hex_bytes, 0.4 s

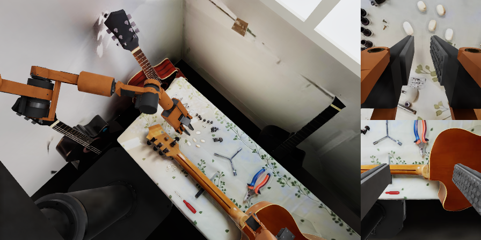R 230 668 -143, 16 97 19, 71 2 -71, 72. L 37 937 183, 39 88 -26, -55 -1 -84, 19. Camera 979, 0 97 24, 100 0 0

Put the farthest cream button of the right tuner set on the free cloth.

8008008008008008000215FB52575C9FA815469BE3
